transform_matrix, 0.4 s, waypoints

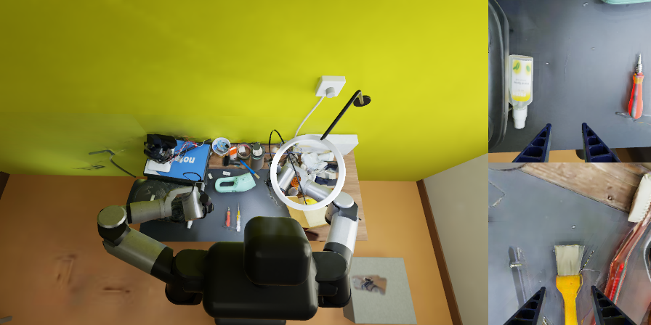R 443 -132 27, 26 6 -96, 39 -92 4, 41. L 260 246 151, 14 0 -99, 0 -100 0, 29. Camera 61 57 1308, 36 -1 -93, 2 -100 1
right matrix: 0.886 0.386 0.258 0.443 0.383 -0.921 0.064 -0.132 0.262 0.042 -0.964 0.027; gripper: 0.041
left matrix: 0.990 -0.005 0.139 0.260 -0.005 -1.000 0.001 0.246 0.139 -0.001 -0.990 0.151; gripper: 0.029

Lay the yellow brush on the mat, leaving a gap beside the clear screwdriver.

right matrix: 0.885 0.389 0.256 0.443 0.387 -0.920 0.060 -0.133 0.259 0.046 -0.965 0.011
left matrix: 0.990 -0.003 0.138 0.260 -0.004 -1.000 0.001 0.246 0.138 -0.001 -0.990 0.151
